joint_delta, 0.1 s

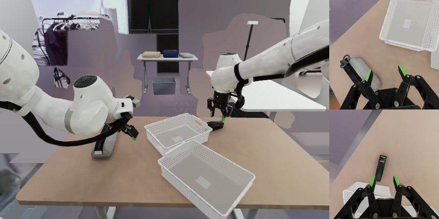R joints 3 21 14 -100 -9 124 70, 647 -247 94, 9 -4 -100, -74 -67 -4, 62. L joints -21 -15 -1 -156 -1 171 16, 477 215 103, 45 -20 -87, -55 -83 -9, 88. Camera -155 61 545, 89 -2 -45, -2 -100 1

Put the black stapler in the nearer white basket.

R506524492539511473543501
